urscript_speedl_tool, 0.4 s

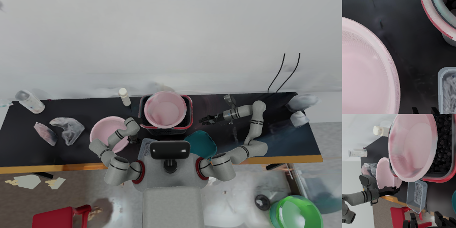R 195 1079 496, -83 56 -1, 56 83 0, 35. L -250 1320 450, -11 99 2, 97 11 -22, 24. Camera 1435, 0 89 45, 100 0 0

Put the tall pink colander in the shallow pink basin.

speedl(in_tool([0.000, 0.000, 0.000, 0.00, 0.00, 0.00]), a=5) # right
rq_move(112) # right
speedl(in_tool([0.037, -0.080, -0.077, 0.52, -0.01, 0.06]), a=5) # left
rq_move(153) # left
